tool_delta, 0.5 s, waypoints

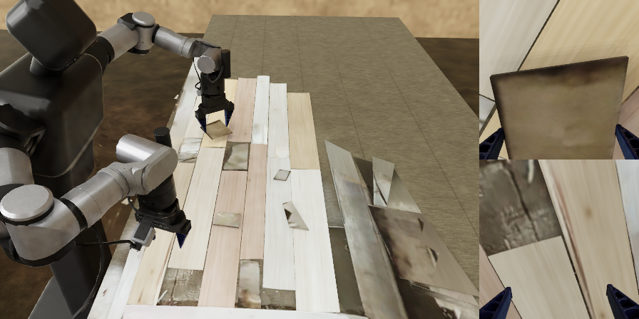R -192 779 711, 0 100 0, -94 0 35, 77. L -99 834 1355, -1 100 1, 86 0 50, 91. Camera 875, 0 59 81, 100 1 0

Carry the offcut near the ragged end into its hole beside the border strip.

R500500500500500500499 L383408477500499515489
